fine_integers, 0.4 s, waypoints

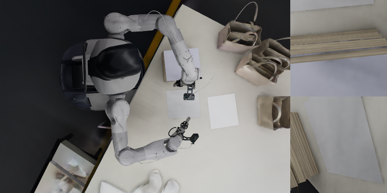R 455 -358 103, 50 53 -68, -28 -65 -71, 125. L 428 -107 192, -1 -26 -96, -100 0 1, 126. Camera 109 -174 2016, 3 0 -100, 100 -1 3
45523,-35806,10332,-22988,6001,-4895,12488,42793,-10696,19188,20729,-20802,2725,12620

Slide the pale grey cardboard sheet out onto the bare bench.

done
